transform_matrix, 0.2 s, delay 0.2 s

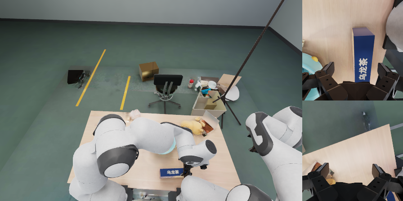R 270 -566 310, 0 0 -100, -95 32 0, 85. L 164 -181 128, -8 26 -96, -100 -4 7, 85. Camera -44 24 1064, 63 1 -78, 4 -100 2
right matrix: -0.320 -0.948 -0.003 0.270 -0.948 0.320 -0.001 -0.566 0.002 0.003 -1.000 0.310; gripper: 0.085
left matrix: 0.025 -0.997 -0.076 0.164 -0.965 -0.044 0.260 -0.181 -0.263 0.067 -0.963 0.128; gripper: 0.085

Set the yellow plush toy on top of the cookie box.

right matrix: -0.320 -0.947 -0.003 0.270 -0.947 0.320 -0.001 -0.566 0.002 0.003 -1.000 0.310
left matrix: -0.033 -0.994 -0.104 0.223 -0.977 0.010 0.212 -0.196 -0.210 0.108 -0.972 0.143
